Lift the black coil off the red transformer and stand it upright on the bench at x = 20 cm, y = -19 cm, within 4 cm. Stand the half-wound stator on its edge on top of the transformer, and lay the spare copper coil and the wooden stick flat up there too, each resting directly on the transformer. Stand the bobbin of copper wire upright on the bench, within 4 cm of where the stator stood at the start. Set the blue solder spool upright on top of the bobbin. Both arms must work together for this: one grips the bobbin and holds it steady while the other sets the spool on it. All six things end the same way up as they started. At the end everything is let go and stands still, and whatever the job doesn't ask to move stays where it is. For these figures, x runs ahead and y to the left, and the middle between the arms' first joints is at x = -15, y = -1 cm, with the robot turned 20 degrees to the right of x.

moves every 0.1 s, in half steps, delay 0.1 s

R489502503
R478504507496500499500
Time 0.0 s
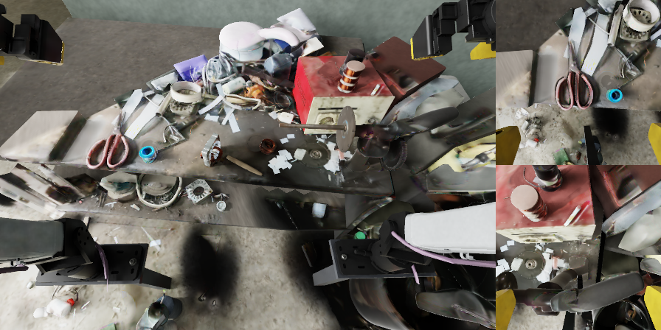C559 R586557344501589546600498501095 L409560340502589545600499499095

R458506512492500500500
R442510516489502501500
R433508518487504501500
R432504515487508501500
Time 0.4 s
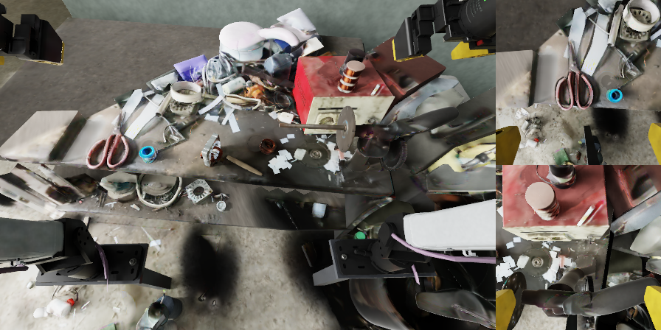C559 R577560346499591542600498505095 L409560340502589545600499499095

R428502514487510501500
R426504514485512500500
R451504506488512499500
R451506506488512499494
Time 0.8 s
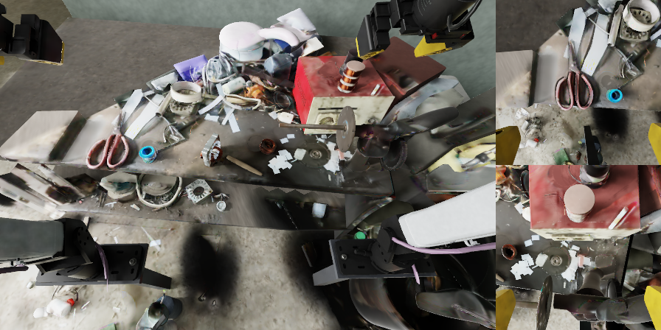C559 R563561350498593536600499507095 L409560340502589545600499499095

R447510505486512498494
R444508508488510499500
R434520508484508500500
R435526504482510497500
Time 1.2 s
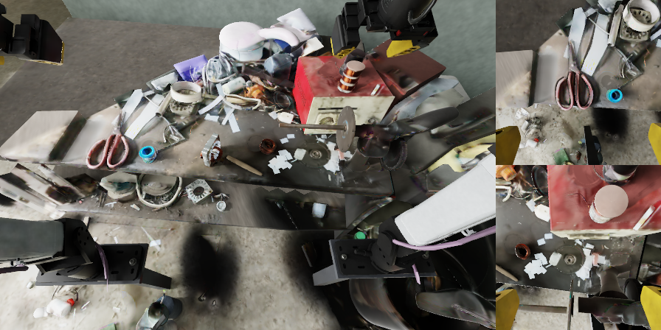C559 R553564353499596529600499505089 L409560340502589545600499499095

R433528503482508497500
R434538499482508497493
R439546494480508499493
R440550493480508499500
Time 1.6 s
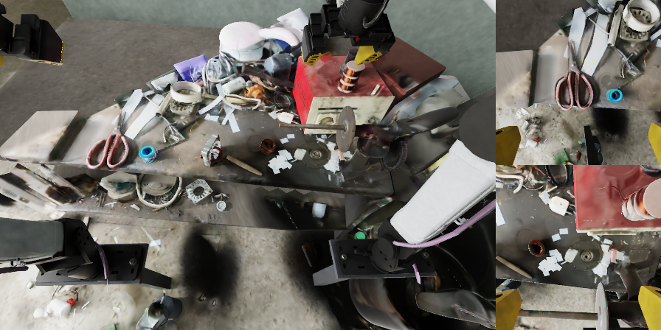C559 R542571354500598520600499504083 L409560340502589545600499499095

R458534493486506498500
R459540489485506500500
R460548487485506502500
R450566485481504501500
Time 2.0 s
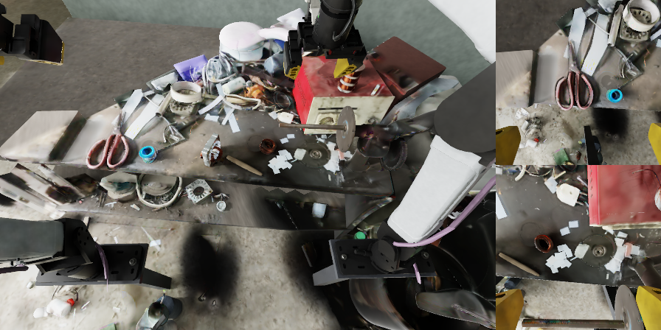C559 R535577353501599514600499503083 L409560340502589545600499499095

R460560487484504500500
R464566487484504500495
R469568484484504500495
R468574479484502500500
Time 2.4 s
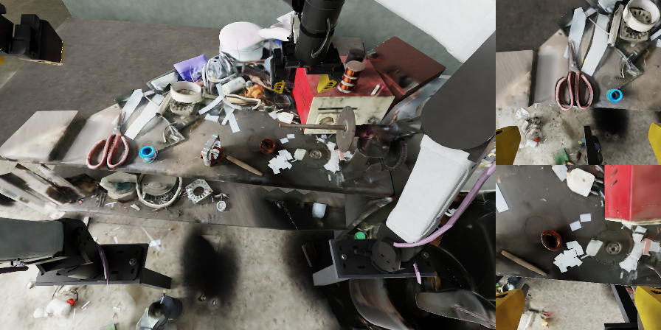C559 R529587352501600507600499502078 L409560340502589545600499499095

R465584476481502501500
R465588476481502501500
R467584477483502502500
R474562483487502501500
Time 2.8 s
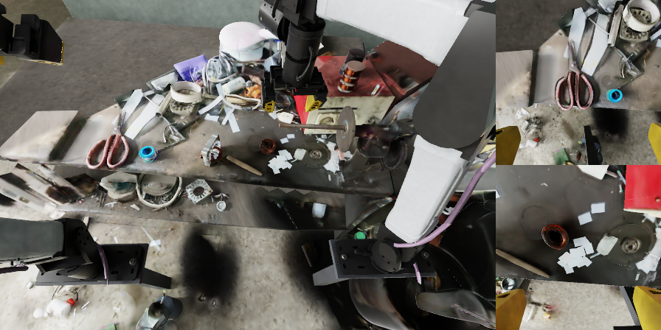C559 R525600349501600498600499502078 L409560340502589545600499499095

R475552485489502501495
R479544486489502501495
R484546483488502499500
R487544480486502498500
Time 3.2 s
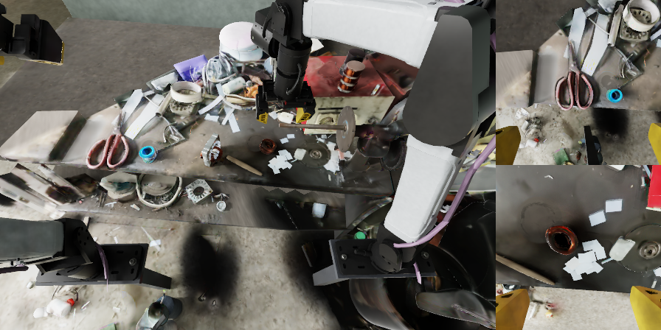C559 R522607348500600496600500502074 L409560340502589545600499499095

R489538480488502497500
R491530481488502497500
R492528481490500497500
R494528482490500497500
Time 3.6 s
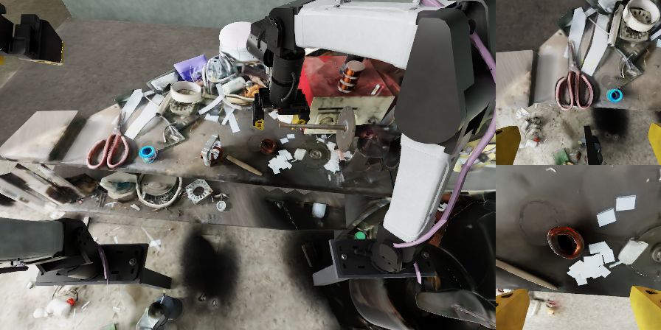C559 R520611348500600494600500502074 L409560340502589545600499499095

R497528481488500497500
R495528480488502497500
R497522481488502497500
R499516481491500496500
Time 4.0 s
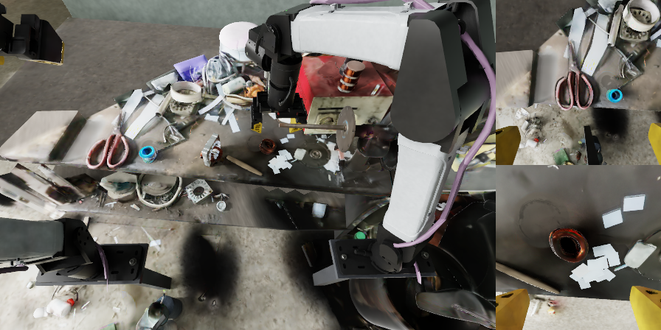C559 R519614347499600492600501502074 L409560340502589545600499499095

R500512484491500496500
R502510484491500496500
R502510484491500496500
R502510484491500496500
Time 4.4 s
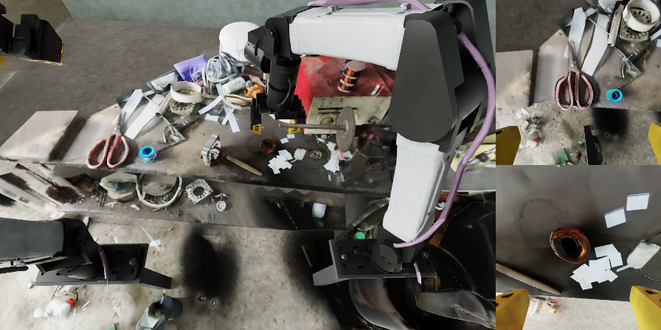C559 R519614347499600491600501502074 L409560340502589545600499499095

R504506485493500496500
R504502486495500497500
R504500491
R503500495
